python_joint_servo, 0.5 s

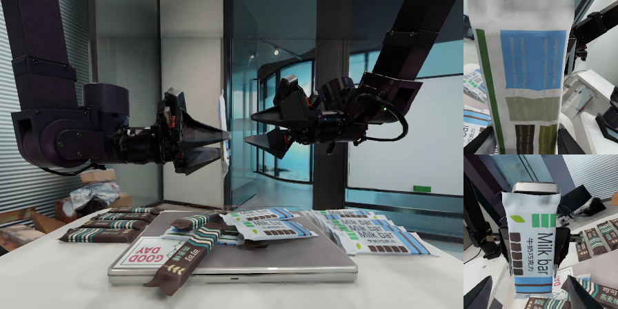R joints 14 113 55 37 -83 6, 333 -47 205, -14 99 -4, 86 11 -51, 62. L joints -22 120 38 83 60 -29, 311 11 178, 13 -99 2, -85 -10 51, 50. Camera -34 -11 181, 100 1 -5, 1 -100 0
right.servo_j([0.241, 1.979, 0.952, 0.641, -1.457, 0.102])
right.gripper.move(0.062)
left.servo_j([-0.385, 2.094, 0.662, 1.450, 1.055, -0.501])
left.gripper.move(0.050)

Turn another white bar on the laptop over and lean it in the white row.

right.servo_j([0.328, 2.033, 0.941, 0.949, -1.372, 0.338])
left.gripper.move(0.007)
